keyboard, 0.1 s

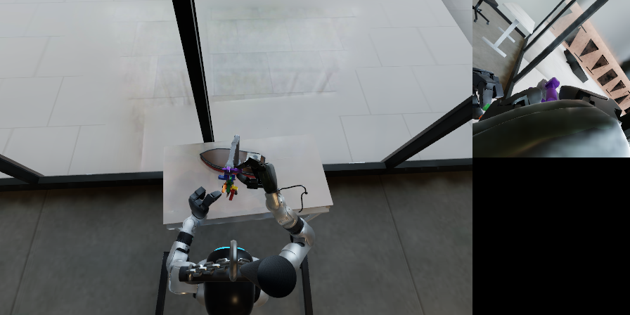R 20 720 286, -99 7 14, 4 -74 68, 20, tips -29 71 131, -24 94 129, -57 44 58. L -59 887 260, 83 -10 55, -4 -99 -12, 21, tips 23 62 121, 22 87 124, 50 34 46. Camera 1100, 1 91 42, 100 -1 0

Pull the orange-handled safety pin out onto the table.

R> z8 L> z7
